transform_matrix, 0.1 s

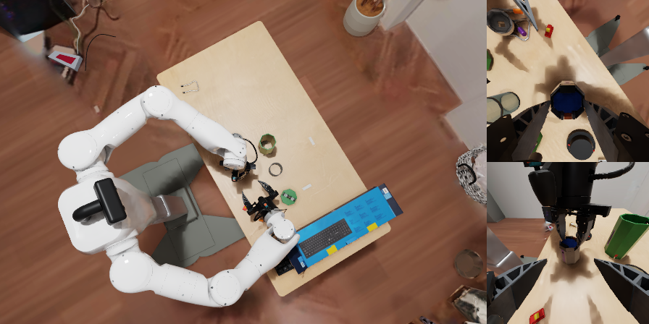R 450 -118 110, -15 85 -50, 98 18 0, 82. L 436 -18 77, -2 -13 -99, -85 53 -5, 55. Camera 388 -162 1407, 6 12 -99, 90 -43 0
right matrix: -0.094 0.983 -0.155 0.450 0.493 0.181 0.851 -0.118 0.865 0.004 -0.502 0.110; gripper: 0.082
left matrix: -0.534 -0.845 -0.021 0.436 -0.837 0.532 -0.132 -0.018 0.123 -0.052 -0.991 0.077; gripper: 0.055

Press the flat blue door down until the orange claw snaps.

right matrix: -0.094 0.984 -0.154 0.449 0.494 0.181 0.851 -0.118 0.864 0.004 -0.503 0.109; gripper: 0.083
left matrix: -0.526 -0.850 -0.012 0.436 -0.847 0.526 -0.081 -0.016 0.076 -0.032 -0.997 0.089; gripper: 0.054
